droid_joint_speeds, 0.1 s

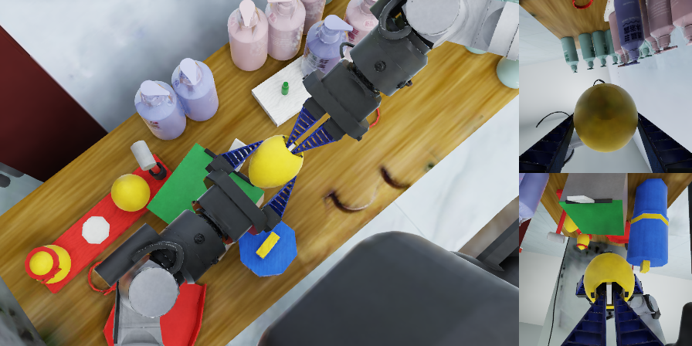R joints -9 -76 18 -105 -130 59 -11, 293 -185 318, 9 79 -60, -98 -3 -19, 11. L joints -22 22 -36 -98 91 45 -8, 297 -149 293, 8 -96 -27, 98 3 19, 76. Camera 173 -1 1135, 15 -14 -98, -68 -73 0

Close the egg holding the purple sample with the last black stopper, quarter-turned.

[0.36, -0.36, -0.45, 0.14, -0.51, 0.38, -0.33, 0.90, 0.00, 0.00, 0.00, 0.00, 0.00, 0.00, 0.00, 0.41]
